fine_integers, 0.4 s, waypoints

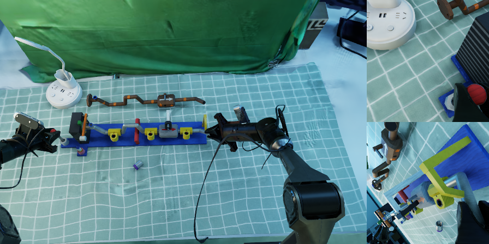R 392 -144 91, 28 67 -69, -60 -44 -67, 14. L 400 385 107, 62 -33 -71, -48 -88 0, 18. Camera 48 -27 902, 43 -3 -90, -3 -100 2
39158,-14416,9072,-21496,8983,-64,1449,39982,38527,10711,26665,-6756,10890,1759

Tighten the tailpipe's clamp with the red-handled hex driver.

39081,-14380,8970,-21363,8786,-553,0,39979,38527,10720,26666,-6745,10890,235
